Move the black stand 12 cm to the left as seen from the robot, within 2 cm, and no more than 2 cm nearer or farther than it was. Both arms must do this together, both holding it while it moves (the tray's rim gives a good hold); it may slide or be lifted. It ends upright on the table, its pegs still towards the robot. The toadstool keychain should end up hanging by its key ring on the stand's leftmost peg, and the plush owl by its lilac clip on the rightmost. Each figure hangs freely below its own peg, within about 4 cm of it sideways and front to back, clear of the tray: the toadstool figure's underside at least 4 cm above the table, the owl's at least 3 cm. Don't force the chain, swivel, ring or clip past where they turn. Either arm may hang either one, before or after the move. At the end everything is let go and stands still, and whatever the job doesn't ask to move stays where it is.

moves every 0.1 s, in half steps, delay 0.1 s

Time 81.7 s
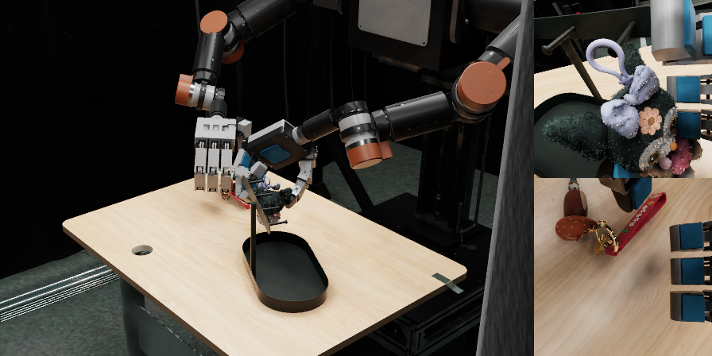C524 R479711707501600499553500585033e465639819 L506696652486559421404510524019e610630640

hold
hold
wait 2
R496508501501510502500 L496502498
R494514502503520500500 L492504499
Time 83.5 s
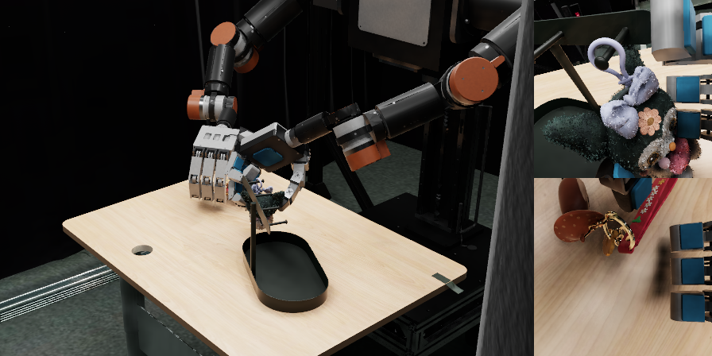C524 R477718707501600500566499575033e472648822 L502697650486559420404511524019e605626646

R500504500 L494500499
R500504500 L496498501
R501504502 L496498501e496502505
R501504502 L494500499
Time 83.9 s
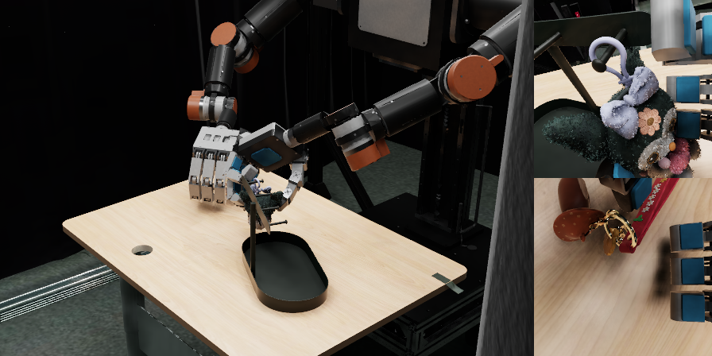C524 R477719707501600500566499575033e473648821 L501697650486559420404511524019e603624648

R500504500 L494500499
R500504500 L494498499
R502504499 L496498501
L496498501
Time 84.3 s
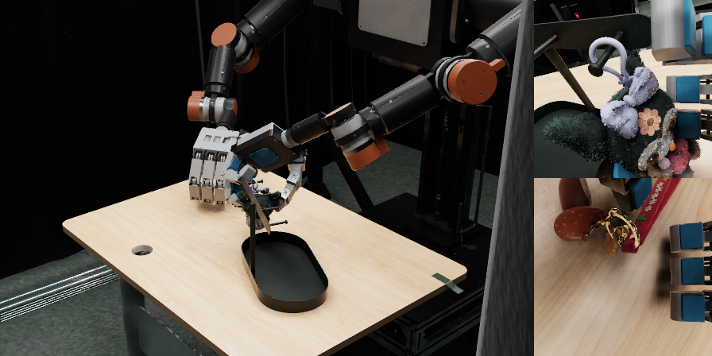C524 R477720707501600500566499575033e473649821 L500697650486559421404511524019e602622650

L497502500
L500504500e503510500
L501504502e506514498
L500506500
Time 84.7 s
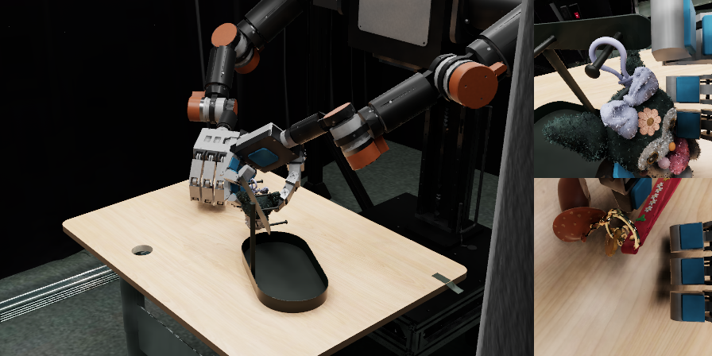C524 R478720707501600500566499575033e473649821 L500697650486559421404511524019e601621651

hold
hold
hold
hold
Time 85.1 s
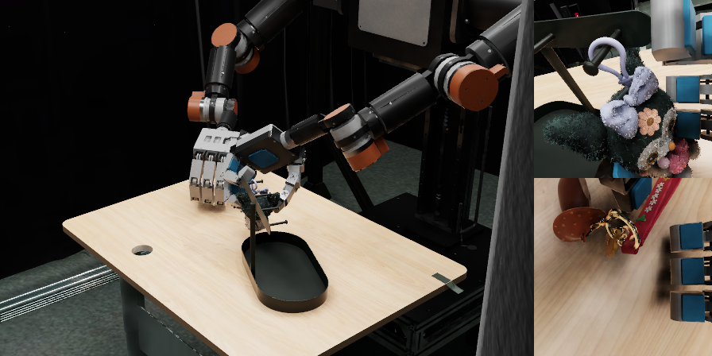C524 R478720707501600500566499575033e473649821 L499698650486559420404510524019e601622651

R500504500 L500498500500500500511
R500508500 L500498500500500500511
R500510500500500500492 L503500500500500500529
R500508500500500500492 L504500499500500500524
R500508500500500500490 L506500498500502500534
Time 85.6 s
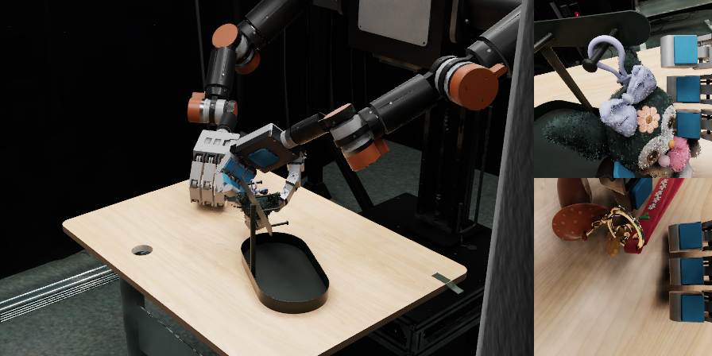C524 R478721707501600500566499575028e474649820 L500698650486559421404510524040e602623650

R500508500500500500494 L507500499500500500528
R500506500501500502492 L513498507500500500530
R500504500500500500494 L518492517500502500519
R500504500 L522492518498502501509
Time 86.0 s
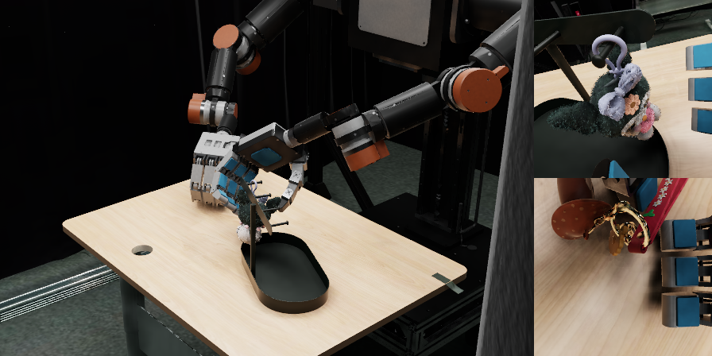C524 R478723707501600500566499575013e474649819 L502697650487560421403510524081e605628647

L514496512e520528487
L514496515
R500502500 L518492524
L520492522
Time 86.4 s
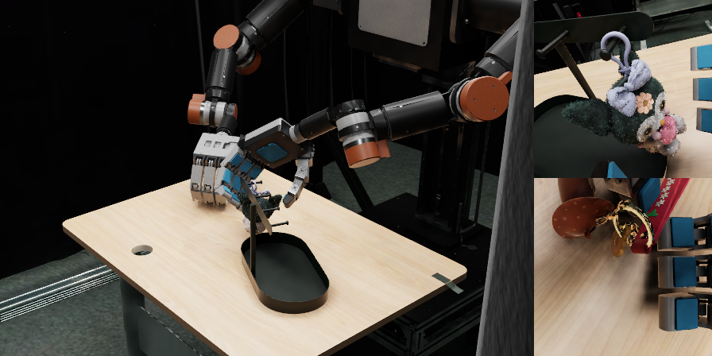C524 R477723707501600500566499575010e475650819 L505695653486559421403510524085e610633643

L519494521
R500502500 L519494521
L518496519
L513498517
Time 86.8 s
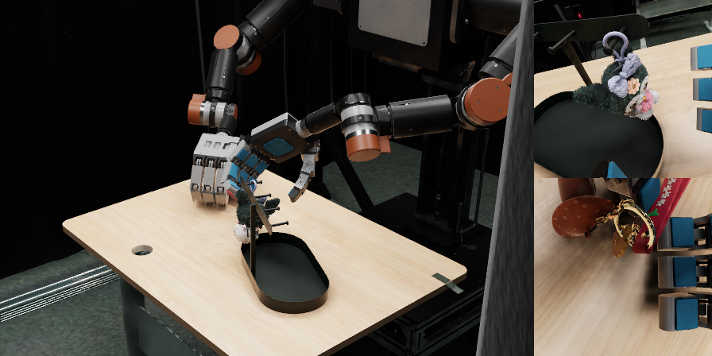C524 R477724707501600500566499575010e475650819 L508693656486559420403510524086e613635640

L513498517
L515496519
L515498516
L512498516
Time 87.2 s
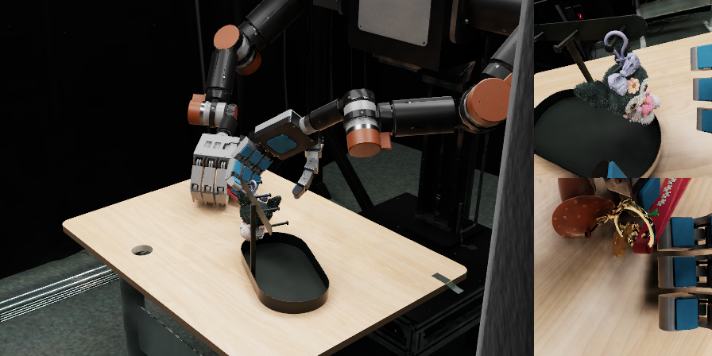C524 R477724707501600500566499575010e475650819 L510692658486559420403510524086e614636638

L512498516
L512500516
L511500514
L511500514
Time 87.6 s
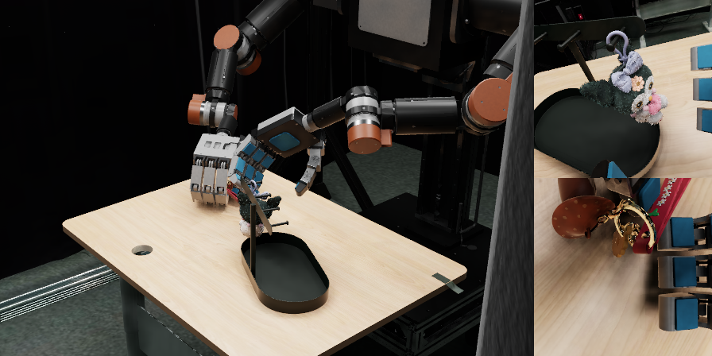C524 R477724707501600500566499575010e475650819 L512691659486559420403509524086e615636637

R500502500 L511500514
L510502513
L510502513
L510502513
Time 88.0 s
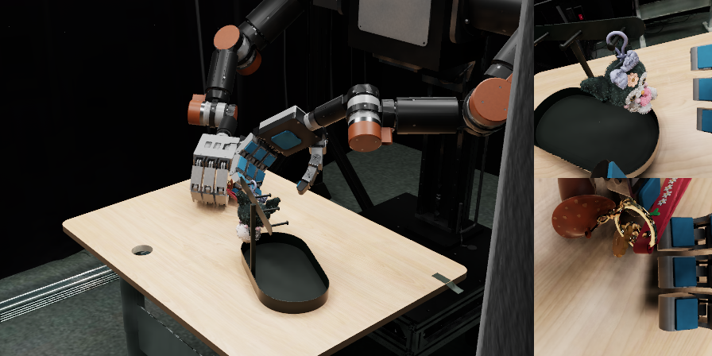C524 R477724707501600500566499575010e475650819 L512691660486559420403509524086e616637637

L510502513
L510502513
L510502513
L510502513
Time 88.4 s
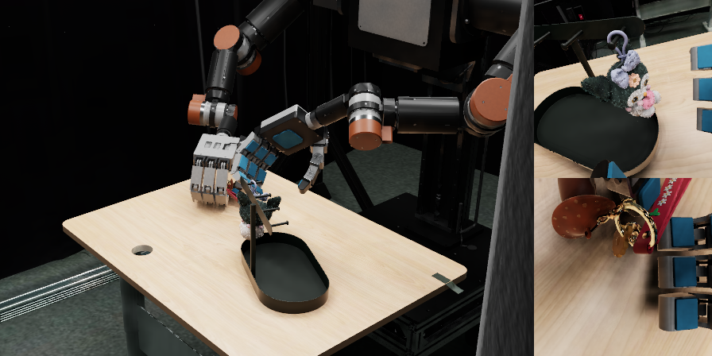C524 R477724707501600500566499575010e475650818 L513690661486559420403509524086e616637636

L508502514
L508502514
L510500513
L510500513
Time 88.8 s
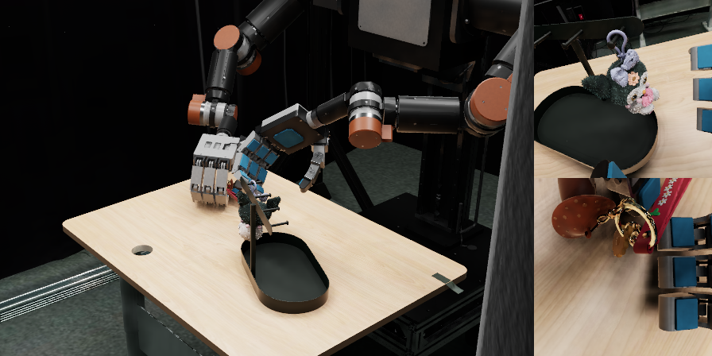C524 R477724707501600500566499575010e475650818 L514690661486559420403509524086e616637636

L510502513
L509504511
L507504509
L507504509
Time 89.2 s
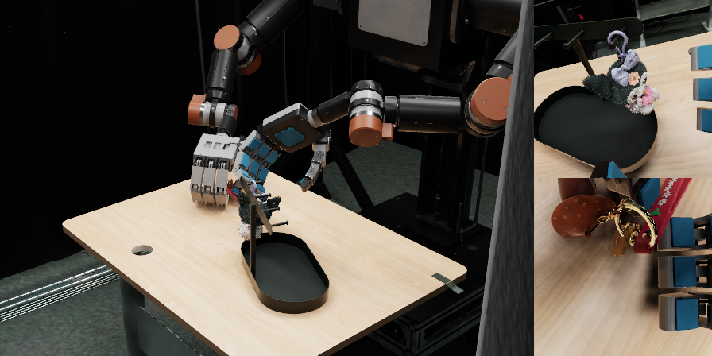C524 R477724707501600500566499575010e475650818 L514689662486559420403509524086e617637635

L507504509
L506504511
L503502508
L504500505
hold
